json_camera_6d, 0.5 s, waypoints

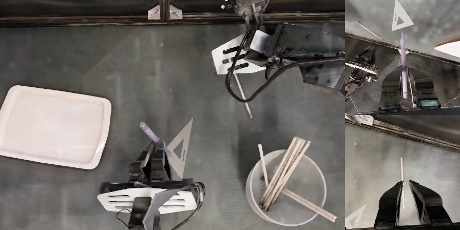R 136 -110 697, -8 -8 99, 96 -27 5, 10. L -25 52 607, 13 -68 72, -95 12 28, 8. Camera 703, 0 -29 -96
{"right": {"position": [0.136, -0.110, 0.697], "rotation": [-0.267, -0.959, -0.095, 0.961, -0.273, 0.055], "gripper": 0.010}, "left": {"position": [-0.025, 0.052, 0.607], "rotation": [0.280, 0.726, 0.629, -0.952, 0.123, 0.282], "gripper": 0.008}}

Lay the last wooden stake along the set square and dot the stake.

{"right": {"position": [0.123, -0.125, 0.747], "rotation": [-0.260, -0.962, -0.081, 0.961, -0.266, 0.075], "gripper": 0.010}, "left": {"position": [-0.025, 0.052, 0.608], "rotation": [0.280, 0.726, 0.629, -0.952, 0.123, 0.281], "gripper": 0.000}}
